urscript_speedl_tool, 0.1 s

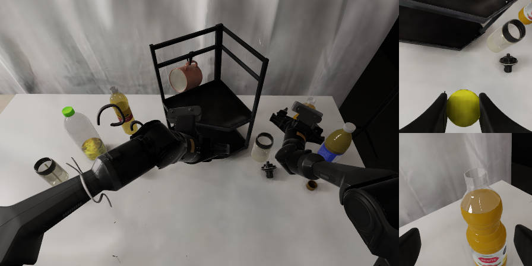R 306 555 492, 41 28 87, 87 17 -46, 90. L -3 483 322, 34 82 47, 94 -28 -19, 32. Camera 717, -2 79 62, 100 3 0

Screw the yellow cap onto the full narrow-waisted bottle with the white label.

speedl(in_tool([-0.051, 0.013, 0.069, -0.27, -0.11, -0.20]), a=5) # right
rq_move(23) # right
speedl(in_tool([-0.003, 0.003, -0.004, 0.13, 0.13, 0.45]), a=5) # left
rq_move(182) # left
